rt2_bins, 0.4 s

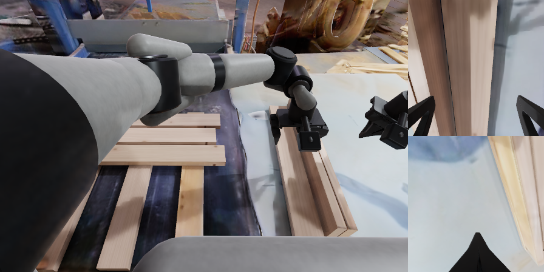R 455 -374 117, 17 21 -96, 49 83 27, 0. L 454 -190 90, -1 -11 -99, 9 99 -11, 85. Base. Camera 64 60 505, 70 0 -71, 0 -100 0

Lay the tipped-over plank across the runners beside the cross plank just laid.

0 128 128 128 128 128 128 255 126 127 103 129 128 127 11 128 128 128
